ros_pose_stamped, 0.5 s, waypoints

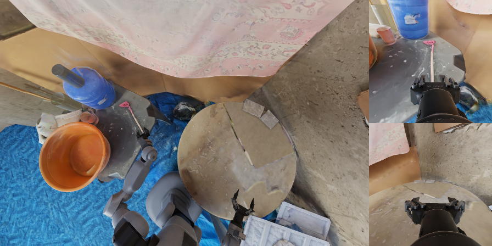R 416 -204 184, 95 17 -27, 16 -99 -5, 102. L 287 627 22, 23 70 -67, 95 -31 0, 51. Camera 385 260 1198, 13 11 -98, 63 -77 -1
right_pose: {position: {x: 0.4157, y: -0.2043, z: 0.1843}, orientation: {x: -0.796, y: -0.050, z: -0.599, w: 0.069}}
right_gripper: {position: 0.1018}
left_pose: {position: {x: 0.2868, y: 0.6268, z: 0.0220}, orientation: {x: -0.741, y: -0.536, z: -0.327, w: 0.238}}
left_gripper: {position: 0.0508}

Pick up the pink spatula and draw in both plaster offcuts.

left_pose: {position: {x: 0.2880, y: 0.6273, z: 0.0035}, orientation: {x: -0.741, y: -0.536, z: -0.329, w: 0.238}}
left_gripper: {position: 0.0497}
